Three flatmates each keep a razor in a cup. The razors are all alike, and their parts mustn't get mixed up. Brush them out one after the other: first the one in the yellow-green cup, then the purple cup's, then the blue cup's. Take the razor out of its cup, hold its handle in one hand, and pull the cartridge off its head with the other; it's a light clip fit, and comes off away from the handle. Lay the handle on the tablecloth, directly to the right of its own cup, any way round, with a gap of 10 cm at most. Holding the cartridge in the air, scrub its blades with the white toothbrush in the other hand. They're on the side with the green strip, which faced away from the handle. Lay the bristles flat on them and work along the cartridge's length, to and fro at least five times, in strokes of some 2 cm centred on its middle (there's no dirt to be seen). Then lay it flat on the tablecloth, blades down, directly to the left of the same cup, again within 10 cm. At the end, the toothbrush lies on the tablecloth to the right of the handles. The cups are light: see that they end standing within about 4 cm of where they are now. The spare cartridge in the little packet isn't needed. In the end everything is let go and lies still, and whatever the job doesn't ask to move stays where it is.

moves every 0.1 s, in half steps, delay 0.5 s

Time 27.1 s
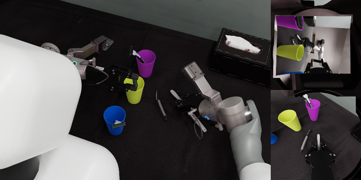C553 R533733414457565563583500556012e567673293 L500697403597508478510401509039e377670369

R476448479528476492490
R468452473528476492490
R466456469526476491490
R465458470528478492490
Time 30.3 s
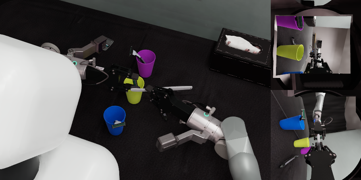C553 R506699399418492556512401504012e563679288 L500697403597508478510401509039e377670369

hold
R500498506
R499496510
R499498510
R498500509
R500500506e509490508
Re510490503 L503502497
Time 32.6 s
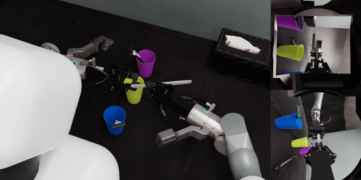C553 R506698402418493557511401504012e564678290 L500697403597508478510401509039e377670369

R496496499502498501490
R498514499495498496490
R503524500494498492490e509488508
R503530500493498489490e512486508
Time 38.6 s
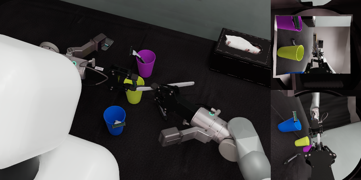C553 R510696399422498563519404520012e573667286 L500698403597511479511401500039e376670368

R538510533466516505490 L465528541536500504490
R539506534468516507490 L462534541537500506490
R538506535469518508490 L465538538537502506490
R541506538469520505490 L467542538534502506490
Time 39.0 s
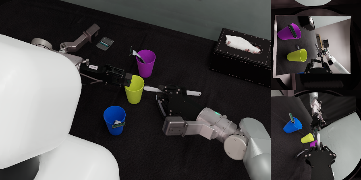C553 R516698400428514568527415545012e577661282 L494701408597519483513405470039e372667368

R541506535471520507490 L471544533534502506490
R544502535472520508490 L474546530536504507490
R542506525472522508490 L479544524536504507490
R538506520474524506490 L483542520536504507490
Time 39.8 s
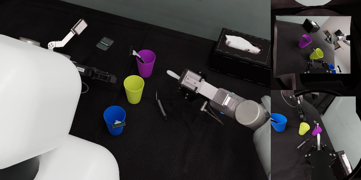C553 R532703413445539573551447567012e578657287 L483716421594533492517434427039e370664369

R518536489476526506490 L495528506535508509490
R515542489477528509490 L496524505535510509490
R509544489479530509490 L497520503533510510490
R505544491478530507490 L497514503533510510490
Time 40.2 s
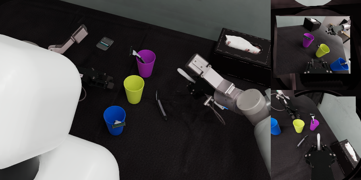C553 R540706415457553574569467564012e578656287 L480725424591541496515459410039e370664369

R499540492479530509490 L499510502525510508490
R500536494482530508490 L499510502518506507490
R497536495484532507490 L499506504510502503515
R497534497484532507490 L500500500503502500515
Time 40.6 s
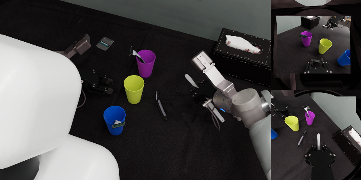C553 R544715413470563572584481551012e578658287 L479731425588548502510485402039e370664370

R494530498484532507490 L500498503501500498512
R498526499485534505490 L499498504
R497516500493518505490
R494514500497510503490
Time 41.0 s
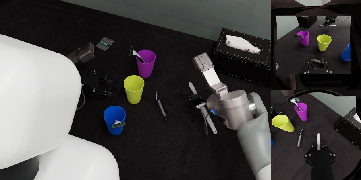C553 R546722411482571568593491534012e576662288 L479733425586552504506499400039e370663370

R506516500494516500490
R498514499496510502490
R499512502
R503516500
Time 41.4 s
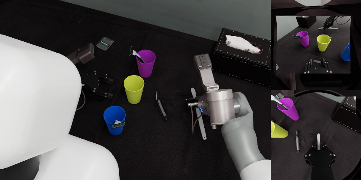C553 R545727411493578563599498513012e571668291 L480733424586551504505500400052e370663370

R501512498
R500514497
R500516500
R500516500
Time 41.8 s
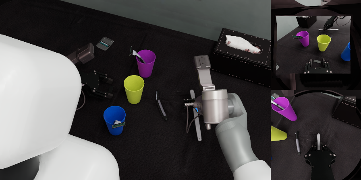C553 R545730411497579561600500506012e568671292 L479733425586551504505500400052e370663370

R500508500500500500515
R500504500500500500515
R501504498498500499512
R501504498
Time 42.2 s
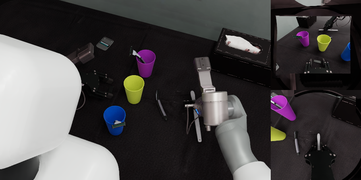C553 R545732411497579561600500506012e568672292 L479733425586551504505500400052e370663370

hold
hold
hold
hold
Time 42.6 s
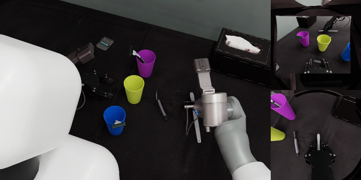C553 R545733410497579561600500506025e568672292 L479733425586551505505500400052e370663370

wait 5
R499494502502500501508 L502490504
R496490502502498501508 L502480507500500503500
R490478505506490502505 L510460516502502507500
R485470508510480503500 L516444527504506511500
R482466508513478503500 L523436535505506512500
R482466508515478505500 L526434538507506511500
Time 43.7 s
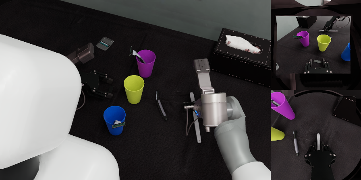C553 R545733410497579561600499506027e568672292 L479733425586551505506500400052e370663370

R482470508513480503500 L525442529503506508500
R478462510514478502500 L525444535504506511500
R467448514519472503500 L527442539505506515500
R463440516523470504500 L531440537507506516500
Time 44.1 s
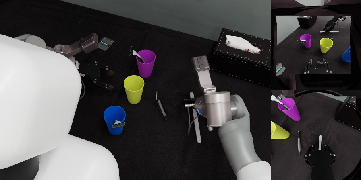C553 R543729412489576564599501515033e570669291 L480725430582557504504501400052e370660373

R463442516523472504500 L528448532507508516500
R464446514523474504500 L523460525504508517500
R467446517524474502500 L520466523504506517500
R471450515524474502500 L515476516505506512500
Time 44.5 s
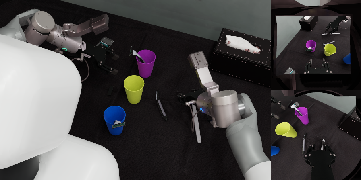C553 R537720414474567570594501535033e573665290 L485712438576565503500504400052e377653380

R471452515526474504500 L512482510503506508500
R474456512527476502500 L505494504500502506500
R475460510527478502500
R485480505516488503500
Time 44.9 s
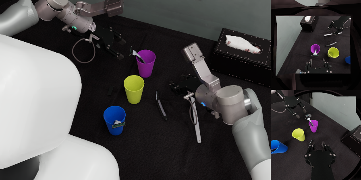C553 R528708418457553573585495553033e574663291 L490704444568574502494507400052e385647386

R488484505516488503500
R483476504521482503500
R490484505516488503500
R495484506516490503500
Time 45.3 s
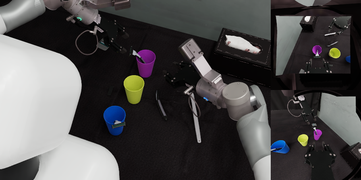C553 R522698420443537573574484566033e574663293 L491701445565576501492509401052e388644388

R490484505520488501500
R492486503519490503500
R496492502510494503500
R497494503511494502500
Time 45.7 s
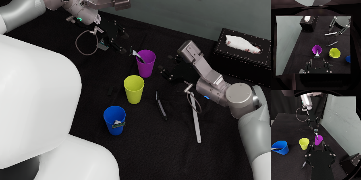C553 R519694421435527571568477570033e572664295 L491702445565576501492508401052e388644388

R493488502521490503500
R495490503520490504500
R497496503516492503500
R497494503514492502500
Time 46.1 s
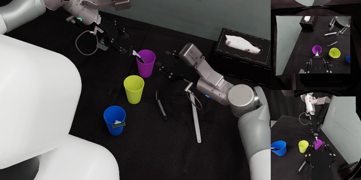C553 R518691422430518569563470571033e571666297 L491702445565576501492508401052e388644388

R499496502507496501500
R502496501
R503496500
hold
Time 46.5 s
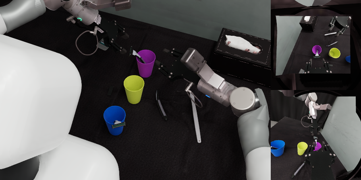C553 R516689422425507566559461571033e568668301 L491702445565576501492508401052e388644388

hold
L506508500
L510516501
L514526502500502500500
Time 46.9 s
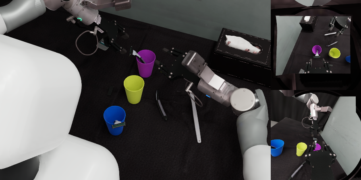C553 R516689423424504565558459571033e567668302 L491702445565576501492508401052e389645388

L514532502
L514532502
L511532502
L509524502
L506518500
L502510501
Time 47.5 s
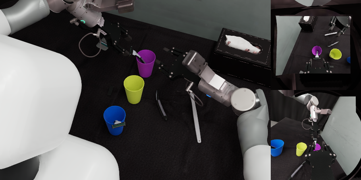C553 R516688423424504565557459571033e567668302 L494705445565576501491509401052e391645388

L499506502
L497504503500500500460
L499504502500500500460
L499502502500500500461
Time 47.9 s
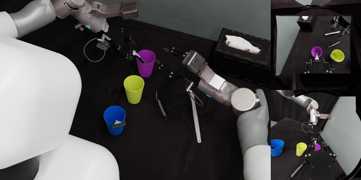C553 R516688423424504565557459571033e567668302 L496710445565576500491509401052e394647388

L500502500500500500462
L500502500500500500462
L500502500500500500462
hold
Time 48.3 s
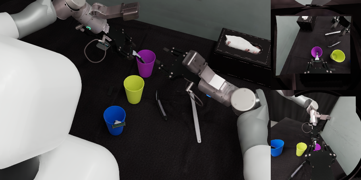C553 R516688422424504565557459571033e567668302 L497710445565576500491509401039e395648388

hold
L497486500
L494470500
L494438500
L497416500
L503398497
L504392493
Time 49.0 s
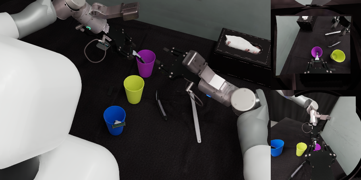C553 R516688422424504565557459571033e567668302 L496710445565576500491509401038e395647388

L511402481501504490490
L518416473499506486490
L513450472499508486490
L512468474500508482490e482520490
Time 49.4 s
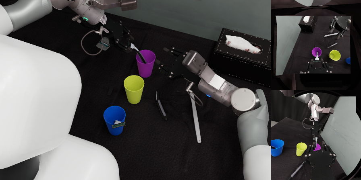C553 R516688422424504565557459571033e567668302 L495697444564577500491508401038e391643389

L506488474497508482490e479530487
L506496474497508482490
L504500477499508483490
L502500483499506483490
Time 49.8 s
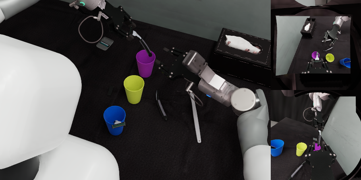C553 R516688422424504565557459571033e567668302 L498682439570572497488508401038e388640389

L501498490499504489490
L499498492499504489490
L502496489499508483490
L499502489499508483490
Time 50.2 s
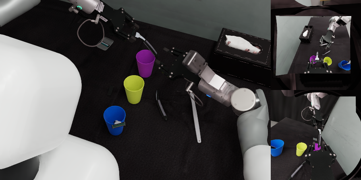C553 R516688422424504565557459571033e567668302 L499681434578562492483508402038e385644387

L498502493499506483490
L498498496498504487490
L498498499498502493490
L500496500
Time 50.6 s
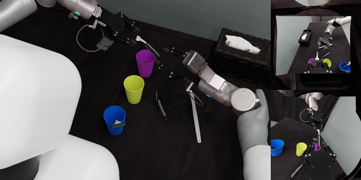C553 R516688422424504565557459571033e567668302 L500681432582555488480509403038e383647386

L500494500
L500492500
L500492500
L500494500
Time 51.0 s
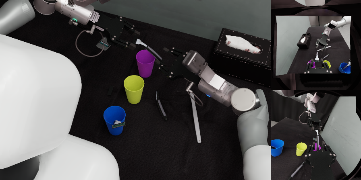C553 R516688422424504565557459571033e567668302 L500682430587547484477510403038e382650384

L500494500
L500496500
hold
hold
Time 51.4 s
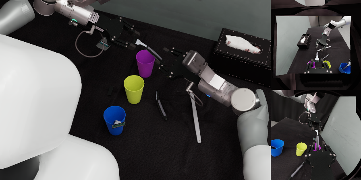C553 R516688422424504565557459571033e567668302 L500682430587546484477510403038e382650384

hold
R489502507502500501500
R481504513502498504500
R477508517500498506500
R477510520502500504500
R479504519
R482502518
R488500514
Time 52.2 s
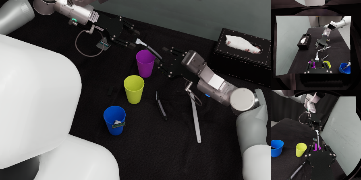C553 R515688423423503564558459571033e566669303 L500682430587546484476510403038e382650384

R491502511
R498504506500500500467
R499502504500500500467
R500502503498500499480
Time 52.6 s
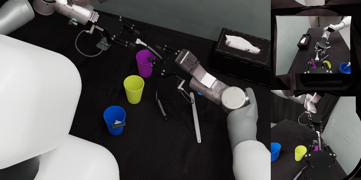C553 R510689427423500564558459570033e562671307 L500682430587546484476510403038e382650384

R499500502498500499487
R499500502500500500487
R500500500500500500487
hold
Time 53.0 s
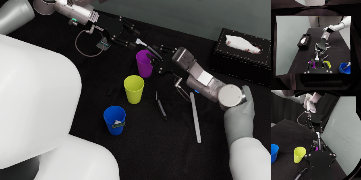C553 R509690428423500564558459570017e561671309 L500682430587546484476510403038e382650384

hold
hold
hold
L500500500500500500515
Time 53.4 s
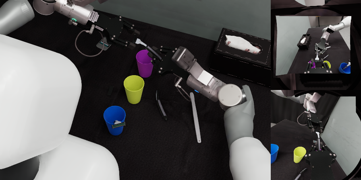C553 R509689428423500564558459571013e561671309 L500682430587546484476510403038e382650384

L500500500500500500515
L500500500500500500513
hold
hold
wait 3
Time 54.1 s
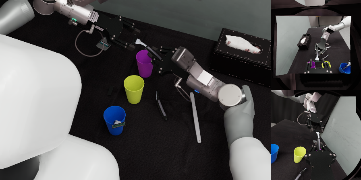C553 R509690428423501564558460571013e562671309 L500682430587546484476510403052e382650384

hold
R503496500501504490490 L500500500506500508500
R505490497500508479490 L500502500511500518500
R504484493501510472490 L500500497516502524500
R502480491502510467490 L498500499518502528500
R501480490502510467490 L501498498519504530500
R502478491502512467490 L503498497519504530500
R498480490500510466490 L503498497518504528500
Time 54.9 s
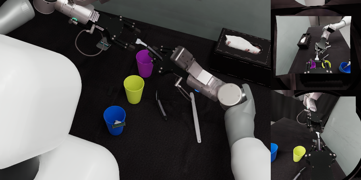C553 R510689428426507566557455569013e564669306 L500682430584552486476513404052e382648385

R496478489502510467490 L501498496516504527500
R495484493503506481490 L501498496510502516500
R495488493500504484490 L503498497510502513500
R501492496498508477490 L497504500513502519500
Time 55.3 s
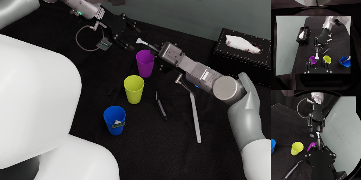C553 R511687427434522572552443564013e570664301 L499683430573568492472519406052e384643387

R495484496501506477490 L501500496513502519500
R494484495503506479490 L500500497512502520500
R497486495501508477490 L500502497513502522500
R494490495500504484490 L500500500508502512500
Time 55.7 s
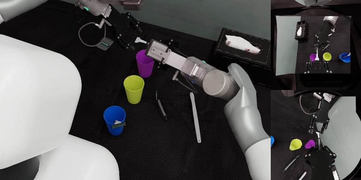C553 R512684426446534577544434561013e574659299 L499682430560580499467524409052e389636390

R494496498
L497504500
L499504502
L499504502e500490500
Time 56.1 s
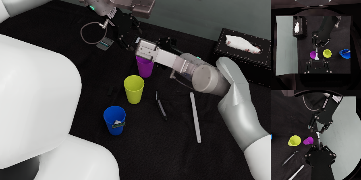C553 R512681425456541580536427558013e575657299 L499682430549587506462527411052e392632391

hold
L497500503
hold
hold
hold
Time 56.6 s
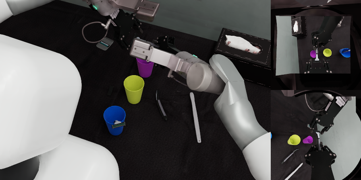C553 R511680425458543580534425558013e575655299 L499683429547588506460527412052e394630392

hold
hold
hold
L499500502503500500500
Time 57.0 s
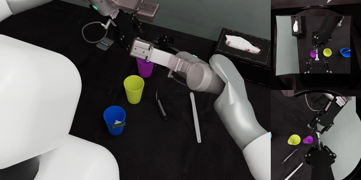C553 R511681425458543580533425558013e575655299 L499682430546588507460528412052e394629392

L500498503506502500500
L501500498503504500460
L501500498500502500460
L500500500500500500461
L500500500500500500463
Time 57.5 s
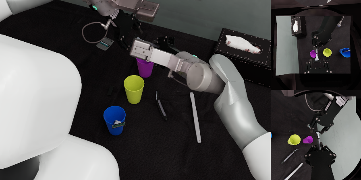C553 R511681425458543580533425558013e575655299 L499682430546588508461528412052e394629392

L500500500500500500463
L500500500500500500463
hold
hold
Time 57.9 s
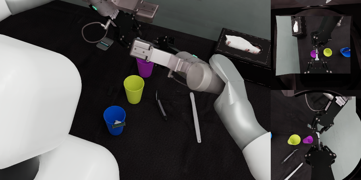C553 R511681425458543580533425558013e575655299 L499682430547588508459529413038e393629392

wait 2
L497502503
L496506505
L491508508
L488512511
L488510511
L488512511e494492500
L492510506e496490499
L491508508
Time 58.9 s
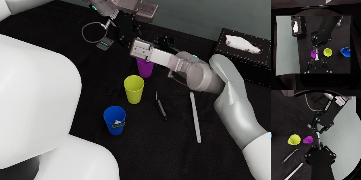C553 R511681425458543580533426558013e575655299 L499683430547588507459529414038e393629392

L493506508
L496504505
hold
hold
